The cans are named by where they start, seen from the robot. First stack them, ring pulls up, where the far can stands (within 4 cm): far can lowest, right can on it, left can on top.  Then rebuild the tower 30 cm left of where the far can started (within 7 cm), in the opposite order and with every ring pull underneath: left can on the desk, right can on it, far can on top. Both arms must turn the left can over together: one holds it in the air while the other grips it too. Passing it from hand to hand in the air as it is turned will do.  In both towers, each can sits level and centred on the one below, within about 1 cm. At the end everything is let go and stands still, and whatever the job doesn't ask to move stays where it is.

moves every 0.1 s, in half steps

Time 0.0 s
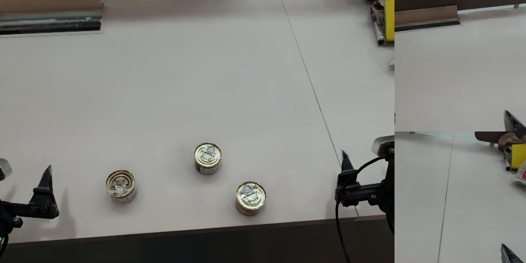C556 R573627327497530595598484508088 L426627320504524597600507494088

R492502495496496500500 L508502499496504502500
R483502491492492499500 L514504495492506501500
R465502480486484497500 L531504488482512505500
R452502473480476495500 L541504485474516506500
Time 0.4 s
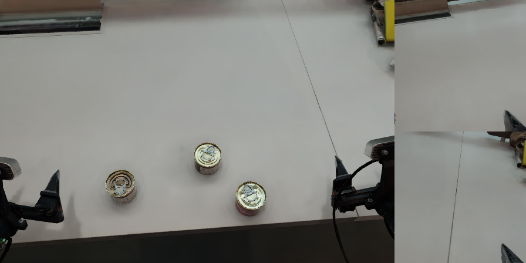C556 R569627325491536593597484516088 L431628319511533594599508486088

R444508466474472494500 L547508481470520506500
R440510464470472494500 L550512479467520508500
R440510462470472494500 L551512479465522508500
R442510464472472496500 L550510479465522508500
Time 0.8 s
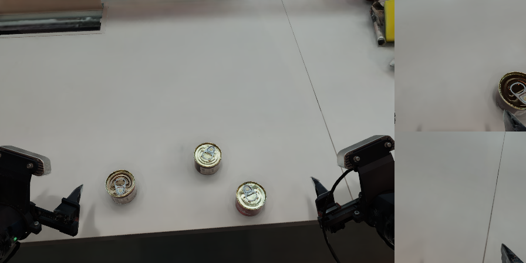C556 R556629318474553581591485539088 L441630315523553582595508468088

R442510464472472496500 L551510479466520506500
R440508464472472496500 L551510479466520506500
R442506464474474496500 L547510481470518506500
R450504469476478496500 L539508483474516504500
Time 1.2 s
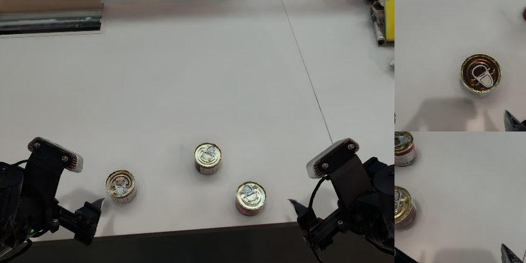C556 R545631311463567564581490558088 L451632311530570565589504454088

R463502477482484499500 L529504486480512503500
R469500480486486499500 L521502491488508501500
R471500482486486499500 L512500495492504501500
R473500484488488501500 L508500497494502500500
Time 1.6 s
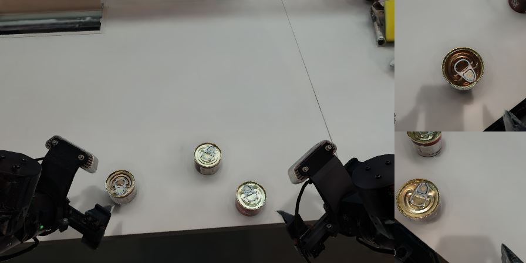C556 R540632308459574554575494566088 L455633309532576557586502449088

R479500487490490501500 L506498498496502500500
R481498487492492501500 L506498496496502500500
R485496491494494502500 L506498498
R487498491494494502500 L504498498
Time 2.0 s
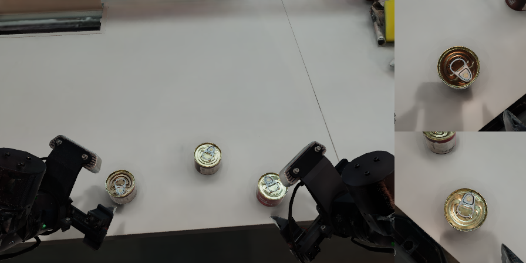C556 R537633306457576548572496569088 L456633309532577555586501448088

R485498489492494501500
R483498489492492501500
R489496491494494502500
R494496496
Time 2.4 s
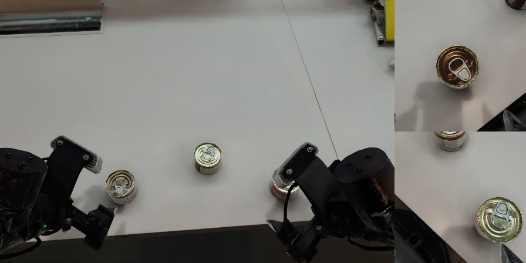C556 R535633305456578544570499572088 L456633309532577555586501448088

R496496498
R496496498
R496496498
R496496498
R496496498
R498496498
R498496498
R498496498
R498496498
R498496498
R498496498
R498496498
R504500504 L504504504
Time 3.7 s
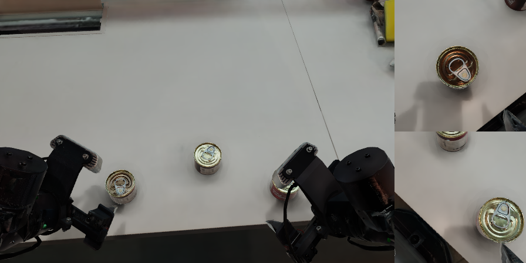C556 R535633305456578543570499572088 L456633309532577555586501448088

R509502511 L505508508
R524508524 L515518517
R534516534 L520528523
R535526544 L526536532
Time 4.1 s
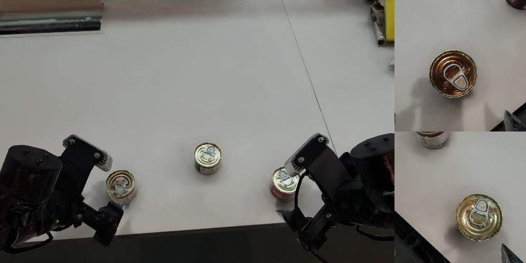C556 R541635311457579544571501570088 L459637312532578553585500448088

R531532550502494502500 L528540538
R518522537504492502500 L520526529
R490526529506492502500 L516522527
R472540530504494502500 L516528529
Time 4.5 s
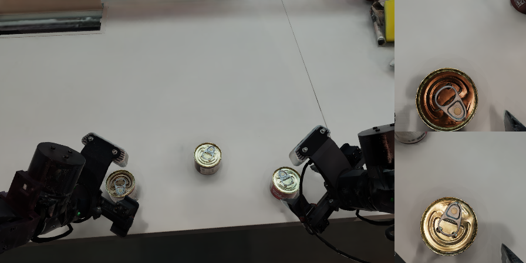C556 R544640317456579543570501571088 L462643316532578554585500448088

R472542528 L514532527
R476532528 L512524525
R483518521 L509514519
R489512515 L505510512
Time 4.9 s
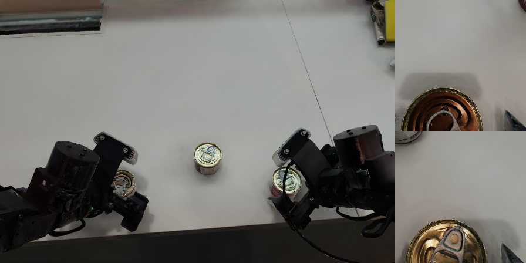C556 R539648321455579542569500572088 L465648320532578554586500448088

R495506510 L501506508
R498506504 L500506504
R498504502502500500460 L498504502500500500460
R500502500500500500460 L498502502500500500460
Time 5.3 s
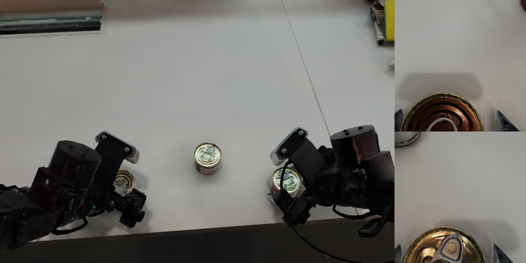C556 R539648322455578543569500572074 L465649321532578554586500449075

R500502500500502500466 L498502500500500500466
R500502498500500500486 L498502500500502500485
R500502500500500500489 L498500500500502500489
R500502500500500500489 L498500500502502500490
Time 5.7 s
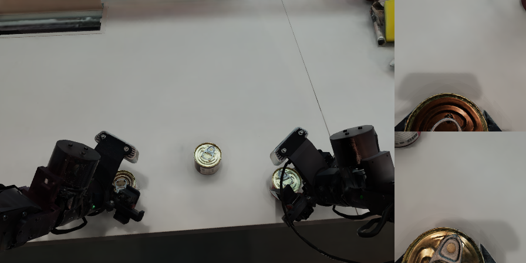C556 R539648322455578543569500572052 L465649321532578554586500448052

R500502498500500500489 L498502500502500500490
R500490498 L498488500
R502478498 L500474500
R490452501 L504440498500502500490
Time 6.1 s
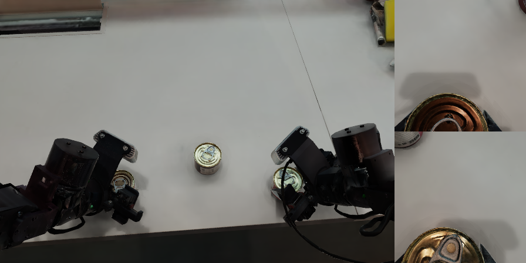C556 R539646322455579543569500572052 L465646321532578554585500448052

R478432505 L510412499502504500490
R458442505500502502490 L525418490502510500490
R446464504 L535436480500516502490
R442480504498506500490 L540450477498518502490
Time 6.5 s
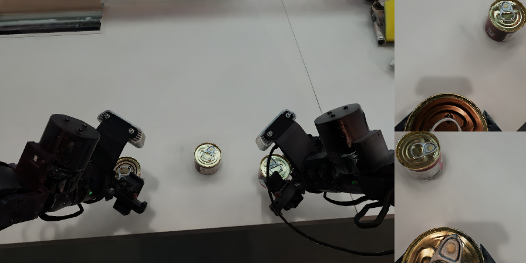C556 R531637323455578542568499573052 L470633319536578552582500442052

R466486506500506502490 L523468488500510500490
R471486508502506502490 L523476490500510500490
R467486510 L527478488500512500490
R461484509 L533470488502514498490
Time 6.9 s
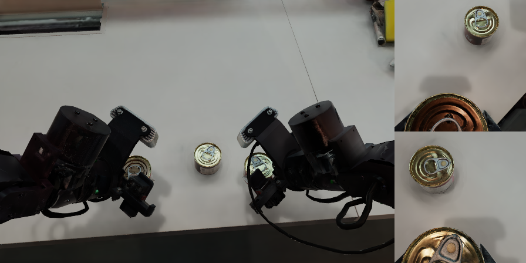C556 R524636323457580542569499572052 L476627316540578547576500435052

R469486510 L529476492502512498490
R475488508 L522482493502510500490
R479488509 L516484495502508500490
R481488509 L514484495502506500490
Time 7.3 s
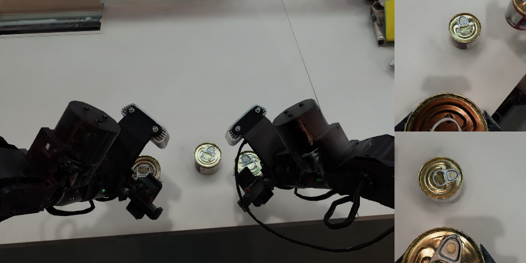C556 R520635323457580542569499572052 L480624314543578545572500431052

R483488509 L514486497504506498490
R483490509 L514486497502506498490
R483490509 L514486499502506498490
R483488507 L514486499504506498490
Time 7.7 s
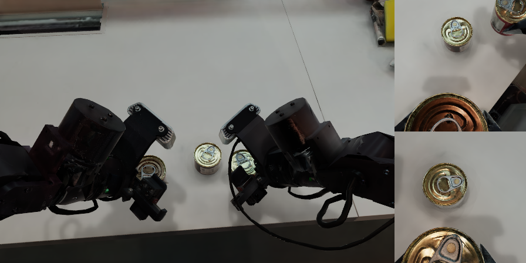C556 R517635324457580542569499572052 L482622313544578544570500429052

R489488507 L508490501
R494490506 L504492502
R496492506 L504494504
R496494506 L502494504
R496492506 L502494504
R496492506 L502494504
R496492506 L502494504
R496492506 L502494504
R496492506 L502492504
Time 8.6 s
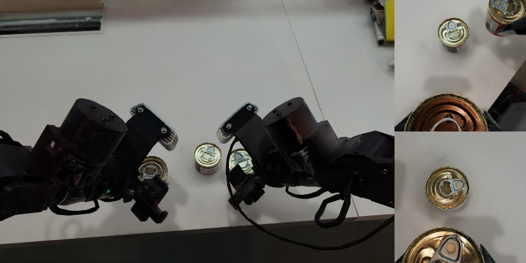C556 R517634324457579543570499572052 L482622313545578543569501428052

R498494506 L502494504
R498496504 L504494502
L504494502
L504494502
R489498511 L502494504
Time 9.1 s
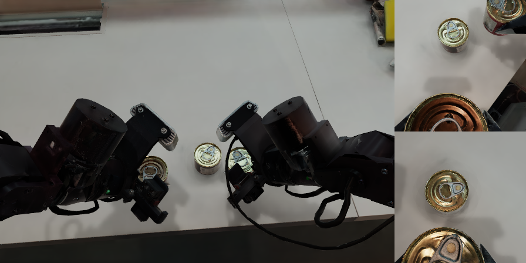C556 R516634324456579544570499572052 L482622313545578543569501427052

R479500519 L502494504
R464502534 L502496502
R457502539 L502496502
R464500532 L502496502
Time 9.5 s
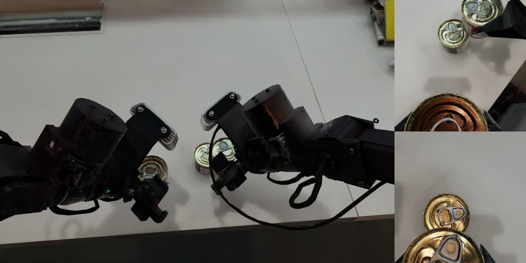C556 R510634330456579544570499571052 L483622313545578543569501428052

R470500524 L502496502
R474502522 L502496502
R477502520 L502496502
R481500515 L502496502
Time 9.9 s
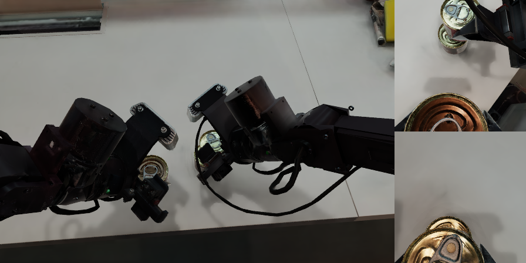C556 R505635334456579544570499571052 L483622313545578544569501428052

R487506511
R491510507
R494512506
R494512506
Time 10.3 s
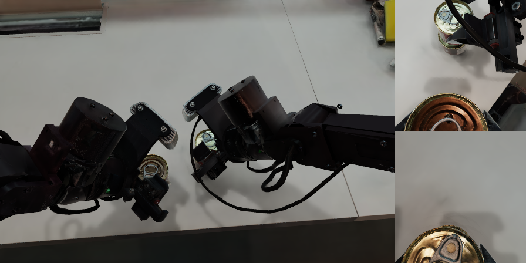C556 R503636336456579544570499571052 L483621313545578544569501428052

R496512504
R498512502
R502508500
R502508498
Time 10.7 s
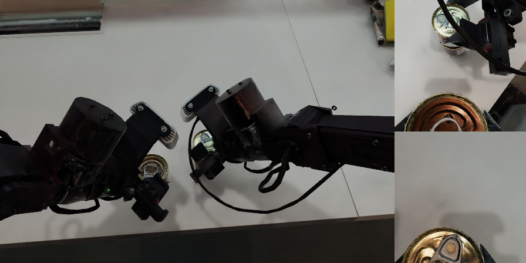C556 R502638336456578544570499571052 L483621313545577544569501428052

R502504498
R502504498
R504504498
R502504498
R502504498
R504504498
R504504498
R502504498
R502504498
R504504498
R502504498
R504508496
R504512496
R504510496498502500514
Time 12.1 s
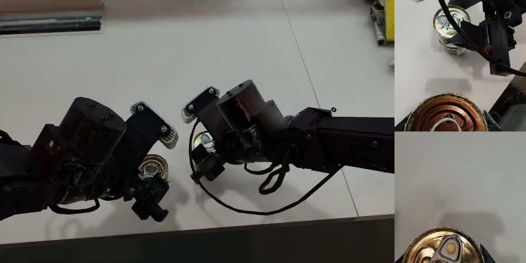C556 R503639336456578544570499571053 L483621313545577544569501428052

R502506498498502500513
R502504498500502500509
R504506496
R504506496
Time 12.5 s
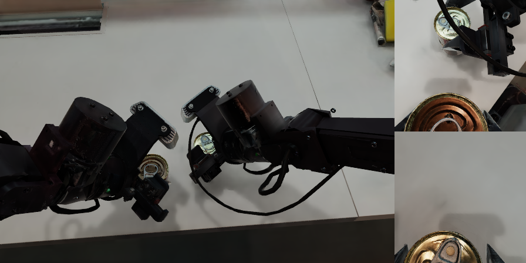C556 R502638337456577545571500571063 L483621313545577544569501428052

R504506496
R511496489498500498524
R517488483498500498524
R530470470498500498514 L502502502
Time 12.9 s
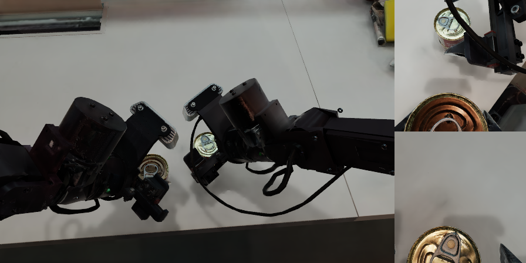C556 R503635336455577546571500571086 L483621313545577544569501428052

R541460461 L506502506
R536468464496500496500 L506502506
R541476461494500494500 L509506511
R547474453494500494500 L513506517
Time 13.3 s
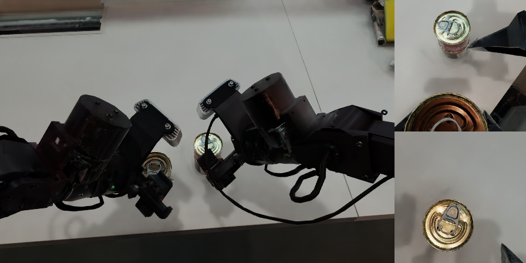C556 R509626330455576546571499571087 L484622315545577544569501428052

R547470453496500496500 L515506517
R549474451494500496500 L519506521
R552476449494500494500 L522510526
R550476449494500494500 L524510526
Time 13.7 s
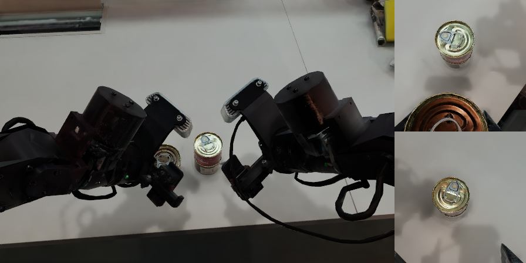C556 R517618322454576546571500571087 L488623319545578545569501428052

R543482457494500494500 L521506519
R536486464496500496500 L515504515
R530488472 L511504511
R526492478496500496500 L507506509
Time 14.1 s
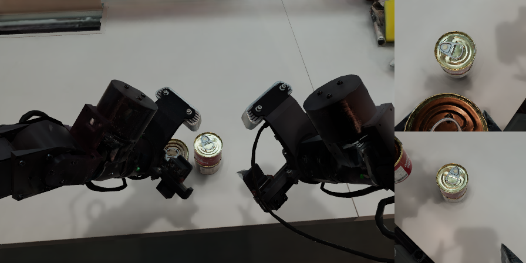C556 R523613316455577546571500571087 L490624322545577545569501428052

R521496479496500496500 L508504507
R517498483 L506504504
R515500485 L506502504
R515500487 L506504504
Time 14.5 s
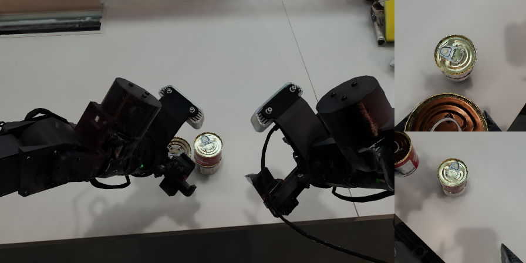C556 R525612314455577545571500571087 L491624323545577545569501428052

R515498487 L506504502
R515498487 L504504502
R511500489 L504502502
R509504493
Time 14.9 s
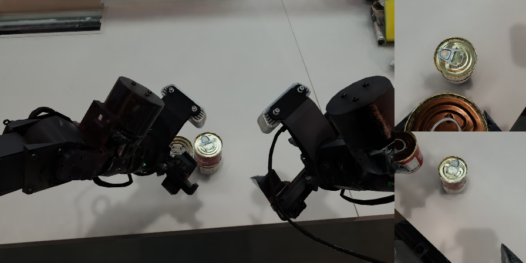C556 R526610312455577545571500571087 L492624324545577545569501428052

R506506494
R506506494
R504506496
R504508496
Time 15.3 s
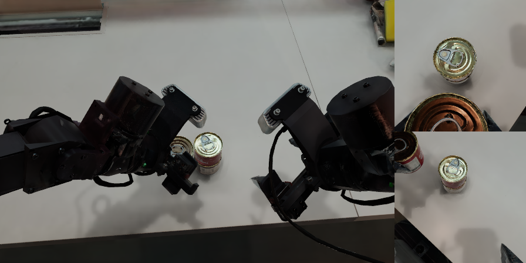C556 R527610312455577545571500571087 L492625324545577544569501428052

R504506496
R504506496
R504506496
R504508496
R504508496
R504506498
R504506498
R504506496
R502506496 L509500509
R504506498 L519502519
R504506498 L536502532
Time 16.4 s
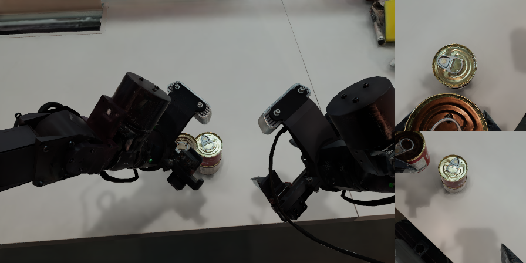C556 R527610312455577545571500571087 L494625326545578544569501428052

R502506496 L541502539
R502506496 L536500530
R504506498 L528500524
R504506498 L525500520
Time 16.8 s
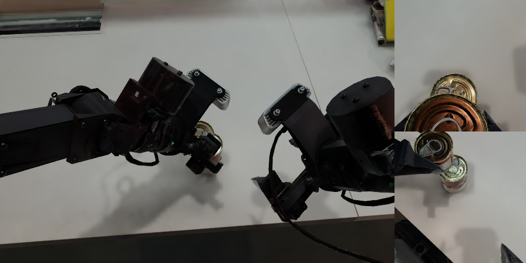C556 R527610312455577545571500571087 L502625333545578544569501428052

R504506498 L521502517
R502506496 L515502513
R502506496 L511506511
R504506498 L510510507
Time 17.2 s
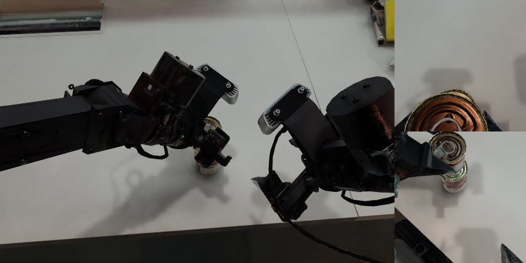C556 R527610312455577545571500571087 L504626335545578544569501428052

R504506498 L508512505
R502506496 L508510505
R502506496 L504510502
R504506498 L502512500
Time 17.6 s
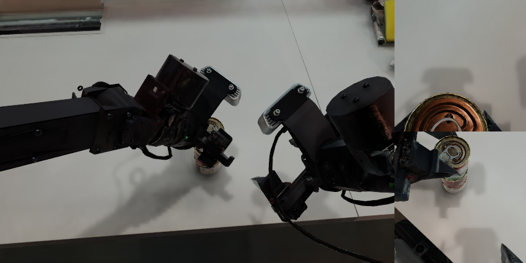C556 R527610312455577545571500571087 L506628336545578544569501428052

R504506498 L500508500
R502506496 L498508498
R502506496 L498504496
R504506498 L498504496
R504506498 L498504496
R504506498 L496504498
R502506496 L496504498
R502506496 L498504496
R504506498 L498504496
R504506498 L498504496
R502506496 L498504496
R502506496 L498504496
R504506498 L498504496
R504506498 L498504496
R504506498 L498504496
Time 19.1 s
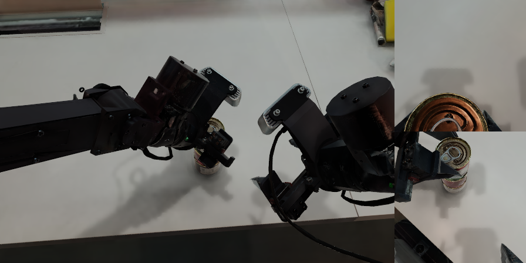C556 R527610312455577545571500571087 L506629336545577544569501428052

R502506496 L498504498
R502506496
R504506498
R504506498
R502506496 L498502500
R502506496 L498504500
R504506498 L498502500500500500514
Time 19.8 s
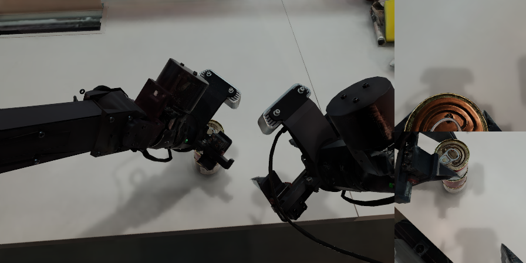C556 R527610312455577545571500571087 L506630336545578544569501428052

R504506498 L500500500500500500514
R504506496 L500500500500500500509
R502506496
R502506498
R504506498
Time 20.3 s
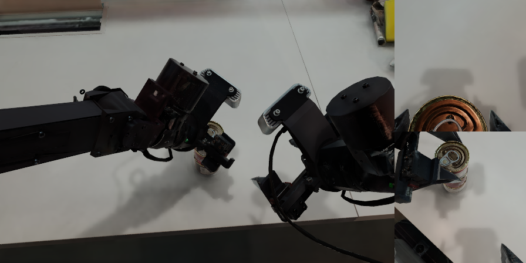C556 R527610312455577545571500571087 L506629336546577544569501428064

R504506498 L491490491498500502524
R502506496 L483478483498500502524
R502506496 L460456467498500502514
R504506498 L443442454
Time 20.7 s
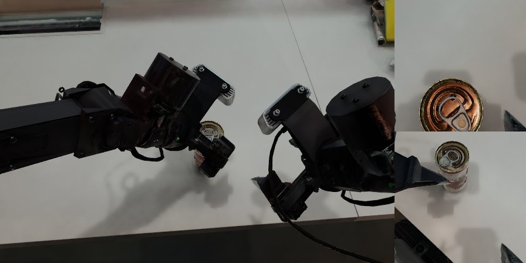C556 R527610312455577545571500571087 L503625334546577544569501428087

R504504498 L433454451
R502506496 L431472455
R502506496 L433484457
R504506498 L456490471
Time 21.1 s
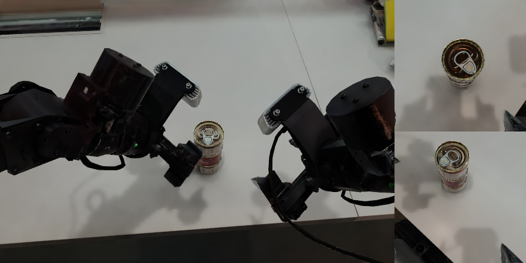C556 R527610312455577545571500571087 L490615325546577545570501428087

R504506498 L462494475
R502506498 L460498473
R502506496 L460494473
R502506496 L467494478
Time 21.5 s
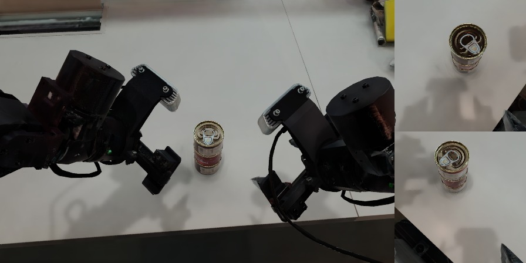C556 R527610312455577545571500571087 L483612322546577545570501428087

R504506498 L471498482
R504506498 L477502484
R504506498 L483504487
R502506496 L485504487
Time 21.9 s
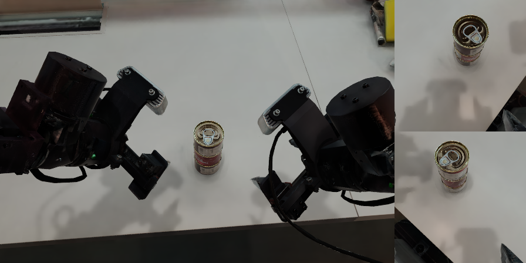C556 R527610312455577545571500571087 L480611320546577545569501428087

R502504496 L483502489
R504506498 L483502489
R504506498 L485502489
R502506498 L489504489
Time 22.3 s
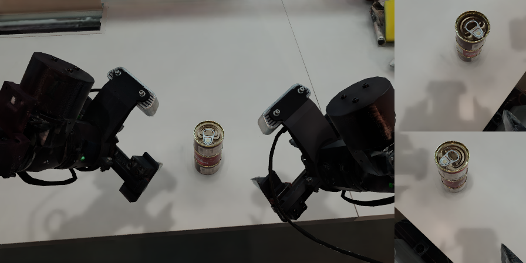C556 R527610312455577545571500571087 L477610318546577545569501428087

R502506496 L493506491
R502504496 L496508494
R504506498 L498506496
R504506498 L498506496
R502506496 L498506496
R502504496 L498506496
R504506498 L498506498
R504506498 L498506498
R504504498 L498506498
R502506498 L498504498
R502506496 L498504498
R502504496 L498504498
R504504498 L498504498
R504506498 L498504498
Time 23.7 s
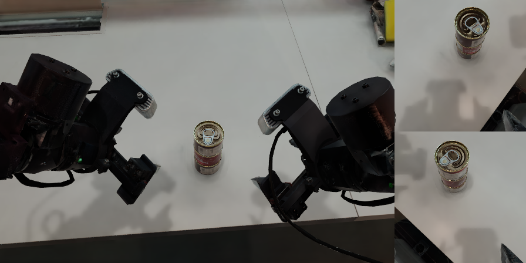C556 R527610312455577545571500571087 L477611318545577544569501428087

R502506498
R502504496
R502504498
R496510506 L492498499496496496500
R487514515 L484494499492492493500
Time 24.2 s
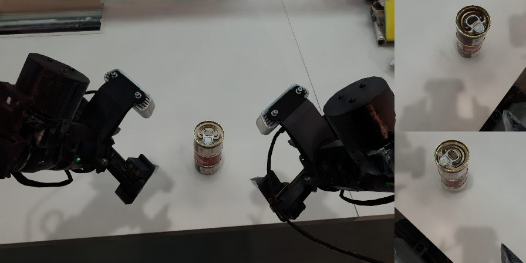C556 R526611313456578545571500571087 L476611318545578543570499429087

R468522532 L470488496485486487500
R457526545 L460482493479482481500
R464520536 L468480494483486483500
R462518536 L476482496485486485500
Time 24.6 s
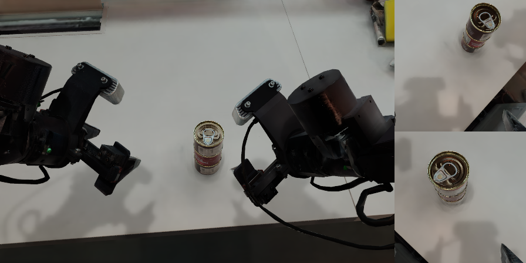C556 R520616319457579545571499570087 L469609317548578540576487436087

R453522543 L476484498481484483500
R453524545 L476484500481484483500
R453526547 L482484505481484481500
R451528549 L485484507479482481500
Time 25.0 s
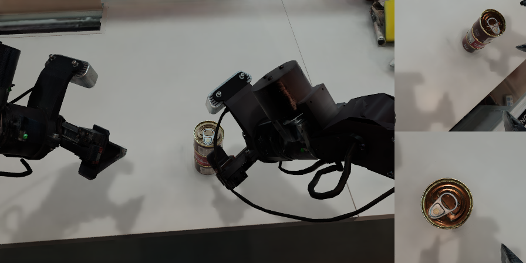C556 R511621328457579544572499570087 L464606318552577537580470448087

R457526539 L489486507481484483500
R466528532 L491486511477482480500
R468532528 L493486518474478476500
R477530520 L493484520472476474500
